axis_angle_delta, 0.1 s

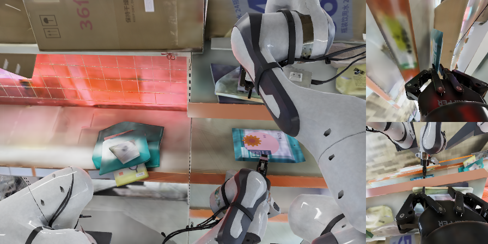R 302 -176 416, 3 0 -100, 15 99 0, 74. L 345 -241 57, 94 -24 -25, 26 0 97, 19. Camera -336 -5 1086, 63 4 -78, 7 -100 0

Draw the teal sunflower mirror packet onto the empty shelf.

right position: 0.0 0.0 0.0
left position: 0.0 -0.1 -0.5; rotation: 0.24 0.97 0.00 7.5; gripper: 3.4
